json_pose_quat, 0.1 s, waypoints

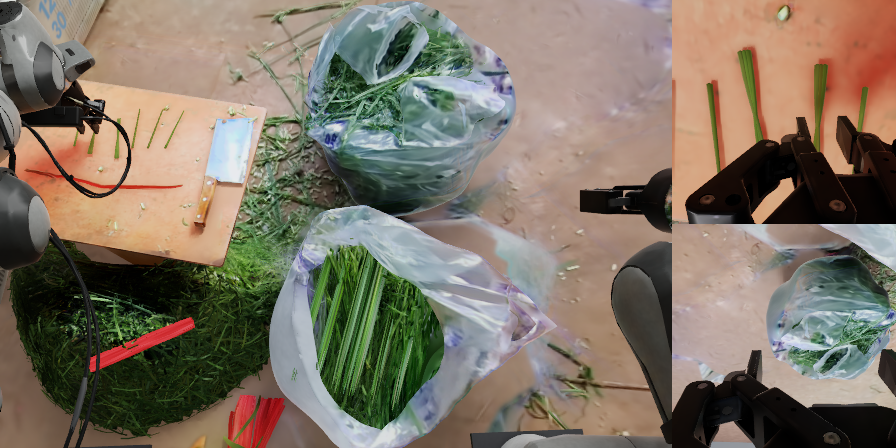R 351 -433 791, 48 2 -88, -2 100 1, 88. L 732 481 423, 0 0 -100, 5 100 0, 27. Camera 38 -48 1460, 39 -1 -92, -3 -100 -1
{"right": {"position": [0.351, -0.433, 0.791], "rotation": [0.245, -0.009, 0.969, 0.008], "gripper": 0.088}, "left": {"position": [0.732, 0.481, 0.423], "rotation": [0.002, -0.023, -1.000, 0.000], "gripper": 0.027}}

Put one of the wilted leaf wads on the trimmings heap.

{"left": {"position": [0.736, 0.483, 0.410], "rotation": [0.000, -0.023, -1.000, 0.001], "gripper": 0.028}}
